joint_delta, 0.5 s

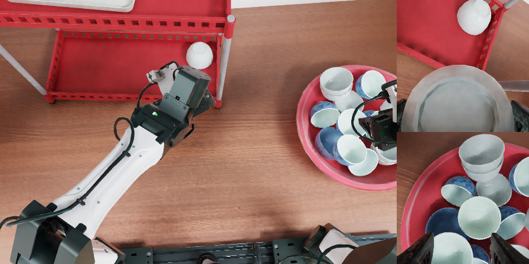R joints -42 74 65 -57 -30 -51, 275 -371 219, 59 14 -80, 28 -96 4, 45. L joints -36 91 69 -30 -15 -54, 369 39 189, 63 -15 -76, 26 -88 40, 78. Camera 33 38 899, 33 -2 -95, -6 -100 0

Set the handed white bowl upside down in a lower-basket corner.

R399891940268563503501 L615653462703241590459
